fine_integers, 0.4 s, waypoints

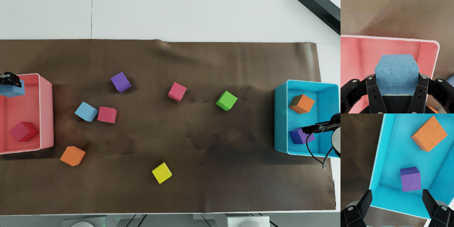R 501 -562 180, -4 0 -100, 21 -98 0, 88. L 666 626 150, -1 0 -100, 17 -99 0, 62. Camera 461 16 899, 13 -3 -99, 0 -100 3
50142,-56232,17978,-31227,-3347,700,8754,66567,62588,14970,-31291,-2678,129,6158

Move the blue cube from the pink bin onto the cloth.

47584,-61016,10318,-30928,-5788,52,8760,62730,45682,18622,-31378,1975,96,2175
